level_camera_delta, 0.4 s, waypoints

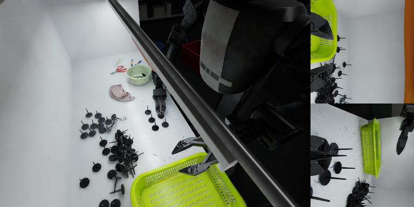R 34 673 536, 5 21 -98, -100 0 -5, 4. L 72 493 193, -92 27 -27, -28 1 96, 56. Camera 700, 0 74 68, 100 0 0

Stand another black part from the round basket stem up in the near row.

R501504499500500500496 L500500500500500500499
